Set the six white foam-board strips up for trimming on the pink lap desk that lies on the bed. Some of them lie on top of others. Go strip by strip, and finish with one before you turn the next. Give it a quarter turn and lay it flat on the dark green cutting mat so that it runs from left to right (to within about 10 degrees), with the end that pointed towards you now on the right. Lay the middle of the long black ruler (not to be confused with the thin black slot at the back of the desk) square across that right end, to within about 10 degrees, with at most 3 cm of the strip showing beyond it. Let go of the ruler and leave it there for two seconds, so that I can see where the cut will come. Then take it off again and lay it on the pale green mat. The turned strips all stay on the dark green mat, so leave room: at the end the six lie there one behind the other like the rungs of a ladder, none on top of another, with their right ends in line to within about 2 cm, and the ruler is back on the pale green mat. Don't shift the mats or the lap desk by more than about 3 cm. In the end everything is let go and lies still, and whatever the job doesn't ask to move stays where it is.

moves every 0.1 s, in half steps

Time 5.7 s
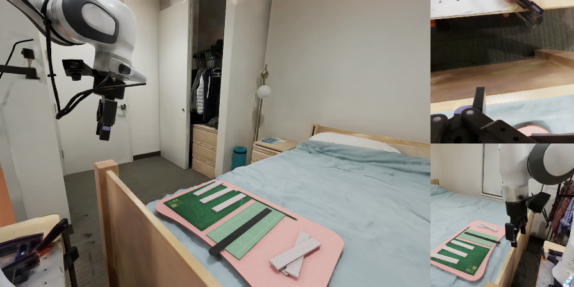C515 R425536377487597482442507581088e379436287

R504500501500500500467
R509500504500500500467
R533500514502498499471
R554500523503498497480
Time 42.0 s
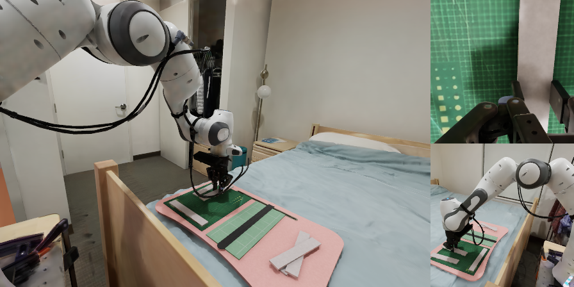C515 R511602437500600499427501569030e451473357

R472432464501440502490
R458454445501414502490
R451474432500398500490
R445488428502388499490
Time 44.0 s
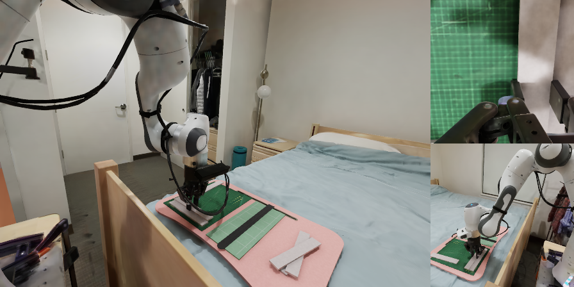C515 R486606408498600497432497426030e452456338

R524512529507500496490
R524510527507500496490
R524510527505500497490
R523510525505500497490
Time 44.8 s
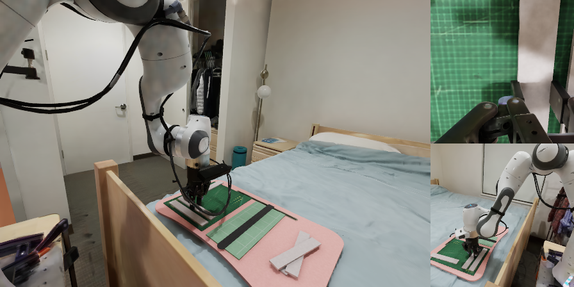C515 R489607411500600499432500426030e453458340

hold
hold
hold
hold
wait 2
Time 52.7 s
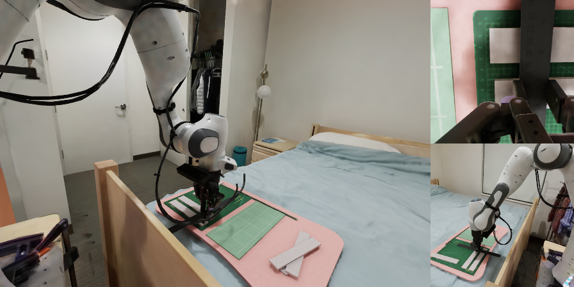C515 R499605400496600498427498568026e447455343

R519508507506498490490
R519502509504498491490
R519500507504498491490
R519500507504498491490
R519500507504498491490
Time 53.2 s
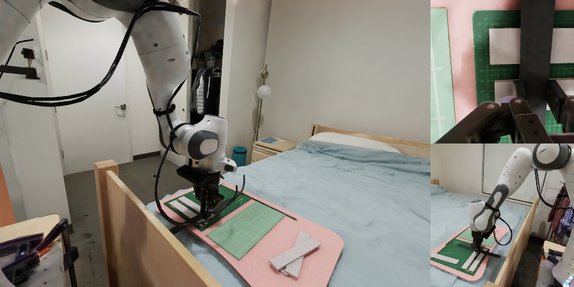C515 R499606401496600498427498568026e448456343

R519500507504498491490
R516500506504498493490
R516500506504498493490
R511500503503498495490
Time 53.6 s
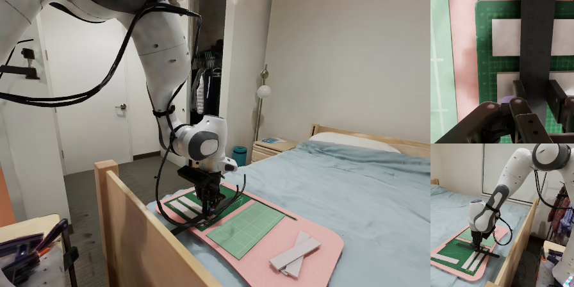C515 R501606402499600499426499568026e448456343

R506500500
hold
hold
R502498499500500500520
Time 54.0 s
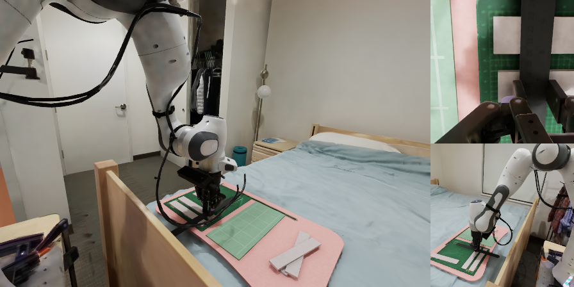C515 R501606402499600500426500567026e448456343

R502498499500500500520
R502490499500500500520
R501484498500500500512
R499466498
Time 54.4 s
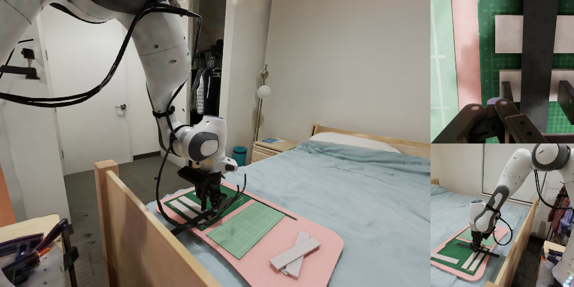C515 R502606402500600500426500568046e448456343

R498448499
R498432499
R495420497
R490422492
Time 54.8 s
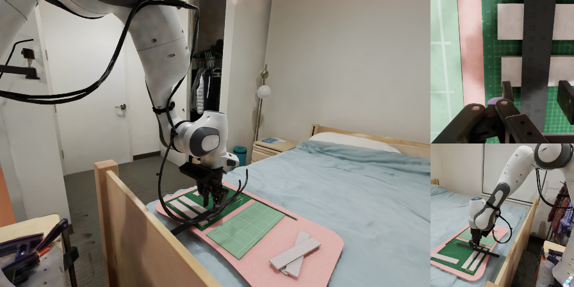C515 R504601403502600501426501568045e447454342

R485430490
R480446489497500505500
R478462487497500505500
R476472488498500507500
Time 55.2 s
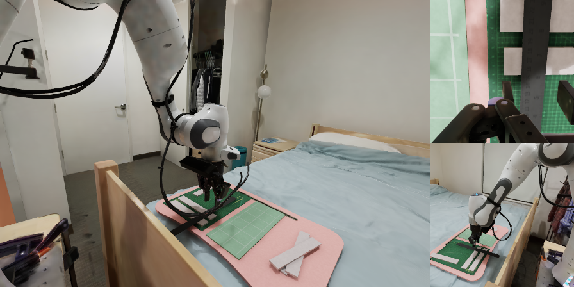C515 R504596403503600501426501568045e444452340

R477476490498500507500
R479476491498500507500
R480474493498500507500
R484474494
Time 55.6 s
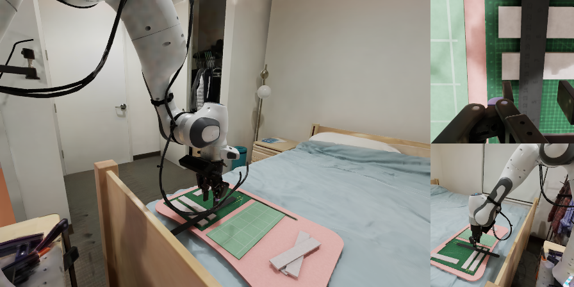C515 R503595402501600500426501567045e444451340

R488480495
R491488496
R496498499
R498504501
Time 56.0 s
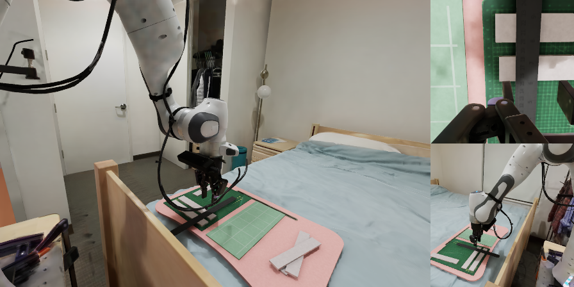C515 R501593401500600499427500568045e442449338

R501506502
R502506501
R503504503
R505504503
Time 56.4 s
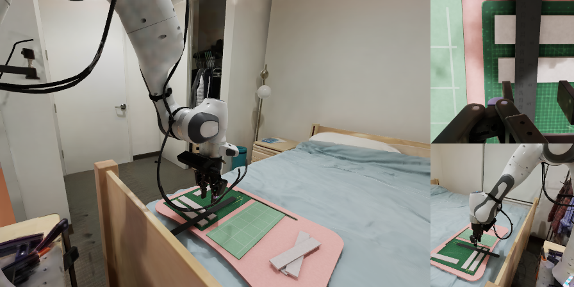C515 R501593401499600500426500568045e442449338

R503504503
R503504503
R503504503
R503504503
R503504503
R503504503
R505504503
R505502505
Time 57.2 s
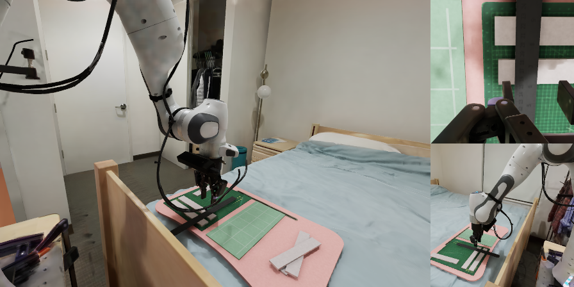C515 R501593401499600499426500568045e442449338

R505502505
R505500505
R503500503
hold
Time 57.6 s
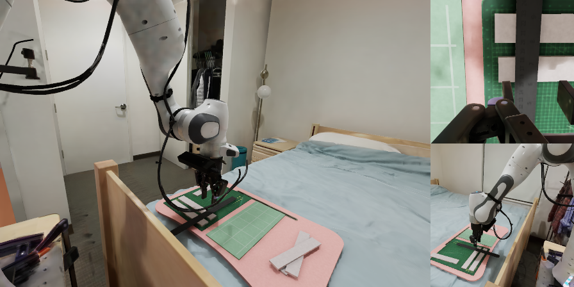C515 R501593401499600500426500568045e443449338

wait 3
R500510500
R500518500
R500536500
R499548498
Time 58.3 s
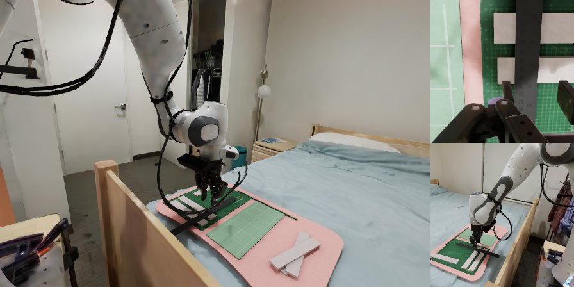C515 R501596402499600500426499568045e444451339

R499554498
R502556499
R504546499
R506538500
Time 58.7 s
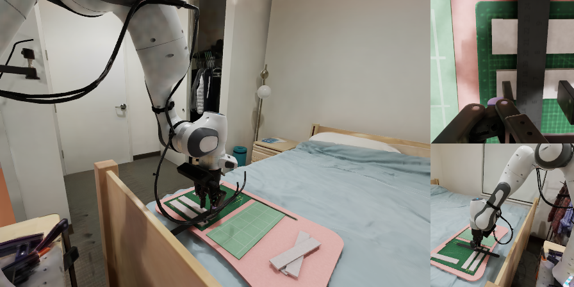C515 R501604401498600501427498568045e447454342

R506524500
R506512500
R504504501
R504500501
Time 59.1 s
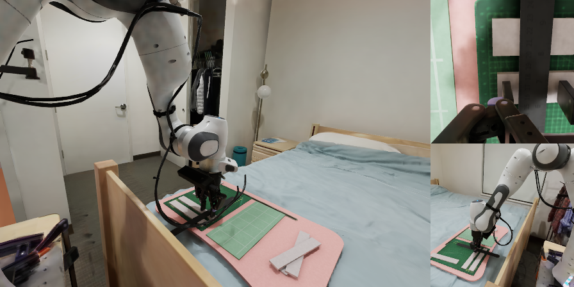C515 R501606402498600501427498568045e448456343

hold
hold
hold
hold
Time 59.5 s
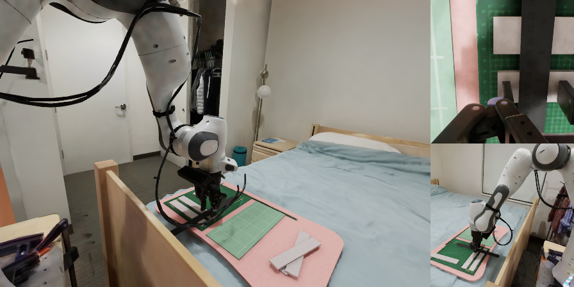C515 R501606402499600500426499567045e448456343

hold
hold
hold
hold
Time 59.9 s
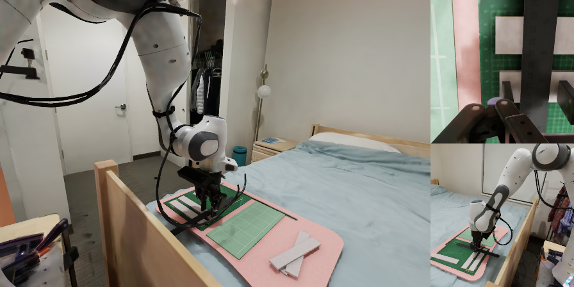C515 R501606401499600500426500567045e448456343

hold
R498500501500500500460
R498502501500500500460
R498502501500500500460
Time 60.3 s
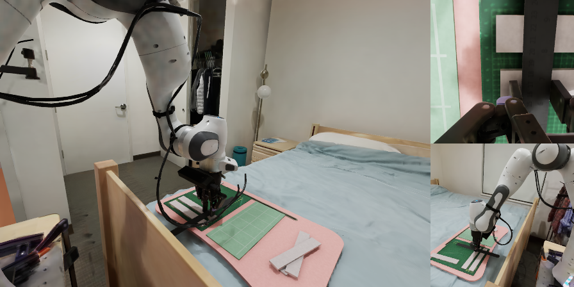C515 R502606402500600500426500567029e448456343

R496502499500500500467
R496502499500500500473
R496504499500500500473
R496504499500500500473
R496504499
R496490499
R496476499
R503454497
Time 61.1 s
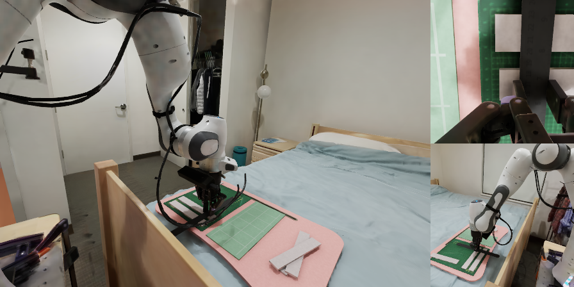C515 R502606402500600500426500567026e448456343

R511430493
R543420484
R573416472
R611432460
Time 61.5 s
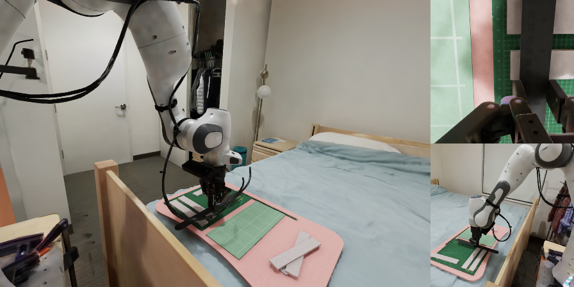C515 R508599401502600500427501568026e447454341

R636452453499500504490
R647470452
R649486460500498506490
R624504475502496506490
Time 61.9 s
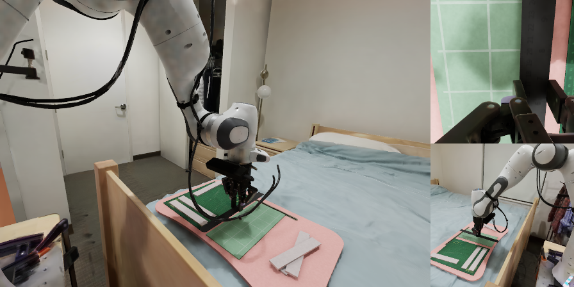C515 R529594393503600499429503570026e453457337

R600518486502496508490
R560532498502496508490
R535542505502496508490
R517542510504496507490
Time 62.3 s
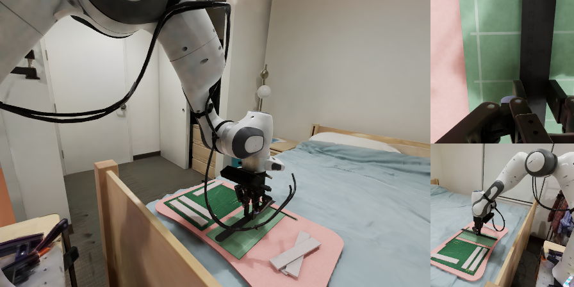C515 R537601391502600498429503570026e459463338

R511540510503496505490
R511528510505496505490
R513520509505496503490
R515506508505496503490
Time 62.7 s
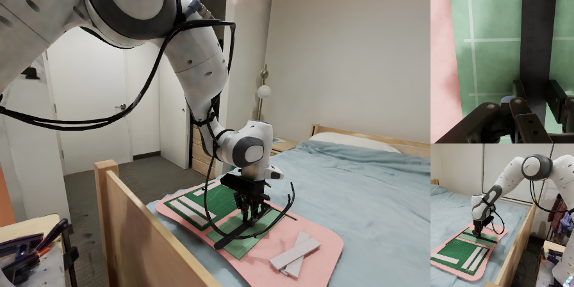C515 R537606391501600498429502570026e462467339

R515502508505496503490
R515500508505496503490
R515500508505496503490
R515500508505496503490
R515500508505496503490
R515500508505496503490
R515500508505496503490
R515500508505496503490
R515500508505496503490
R515500508505496503529
R515500508505496503529
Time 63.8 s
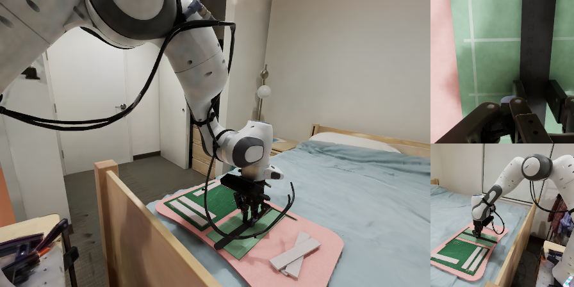C515 R537606391501600498429502570030e462468339

R515488508505496503529
R510476508505496503521
R499454511502496501512
R489434513
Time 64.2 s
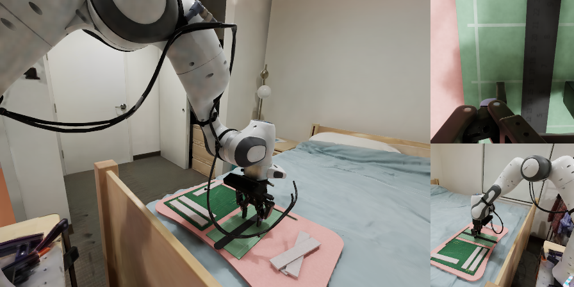C515 R540605393502600500428501569056e462468340

R463426541
R440422568499496504500
R415436601499496504500
R400454622499496504500
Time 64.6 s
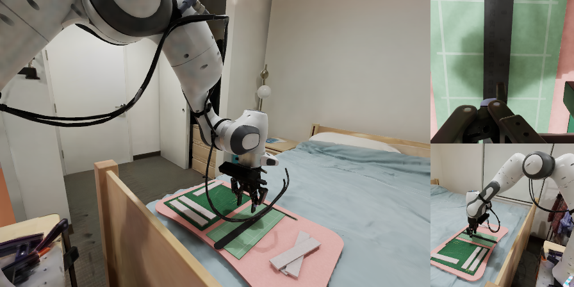C515 R534599404502600501425501566056e458466342

R392468630
R394476630497498505500
R402480628
R411484630497500503500
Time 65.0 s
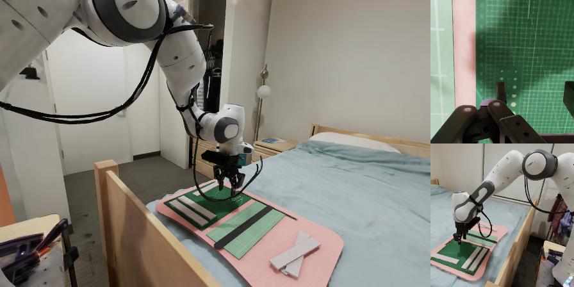C515 R519597424501600502423500564056e453466350

R415498631496500501500
R419510630496500501500
R431528614
R445540598494500502500
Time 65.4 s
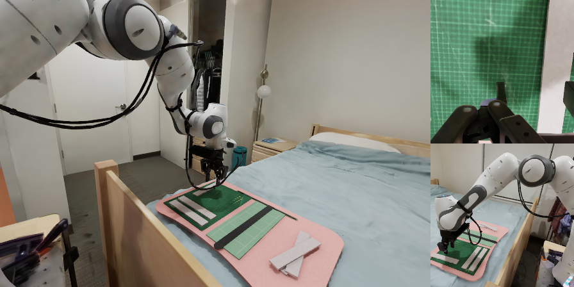C515 R505598444500600502422499563056e448471359

R471546562
R492546533
R509536510
R514524498495504497500
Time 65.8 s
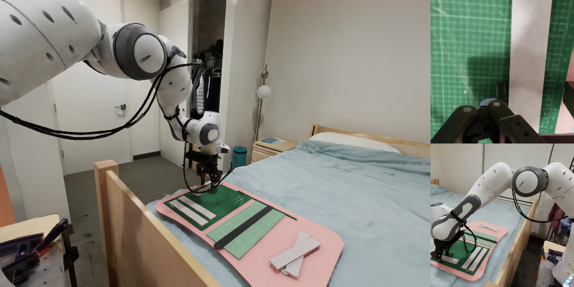C515 R499608453498600501421498562056e448480365

R515506496
R514496496
R514492496
R513494494
R511494495
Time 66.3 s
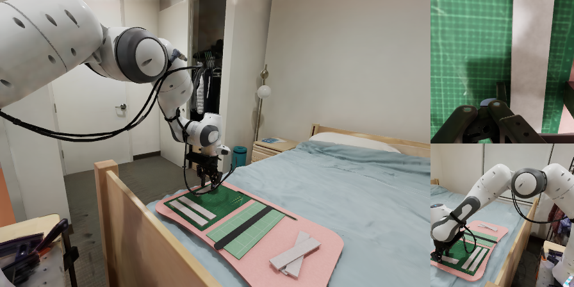C515 R500609453499600501422498562056e448481365

R511494495
R509494495
R507494494
R503494495
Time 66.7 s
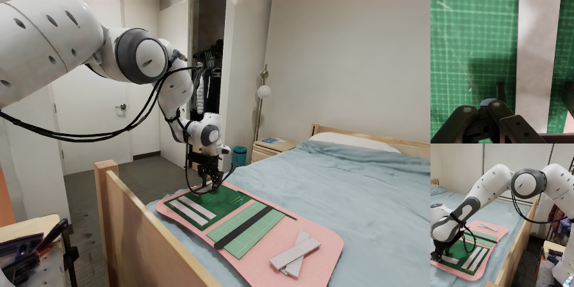C515 R501609453501600500422500563056e448482365

R499496496
R497496497
R496496499
R496496499
R496496499
R496496499
R496496499
R496496499
R496496499
R496496499
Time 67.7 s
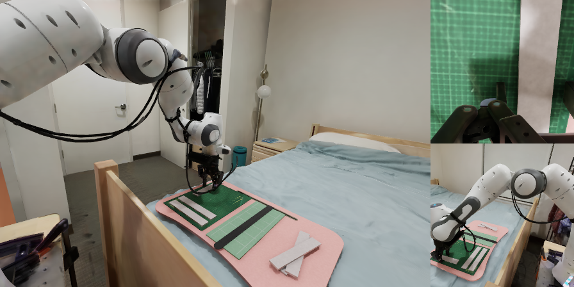C515 R501608453500600500422501563056e448482365

R498496499
hold
hold
hold
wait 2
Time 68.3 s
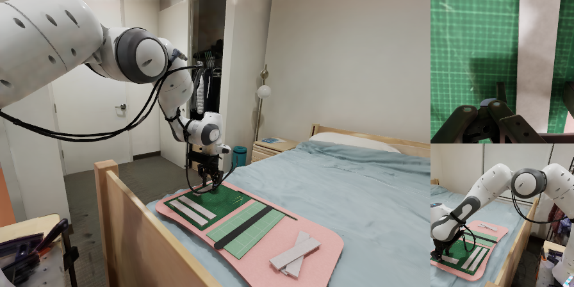C515 R501608453500600500422501563056e448482365

hold
hold
R498502499501500502460
R498502499501498502460
R498502499500498500460
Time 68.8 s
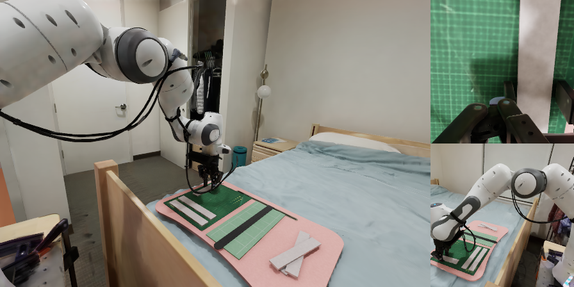C515 R501608452500600500423500563038e448482365

R498502499500498500460
R498502501500498500467
R498502501500498500470
R498488501500498500470
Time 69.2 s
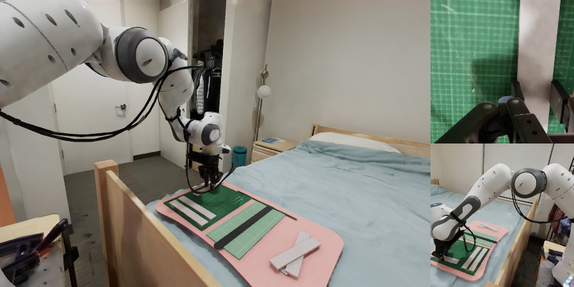C515 R501608452500600500423500563030e448481365

R498476501500498500470
R499452496500494500490
R500430492500488500490
R499426473500466500490
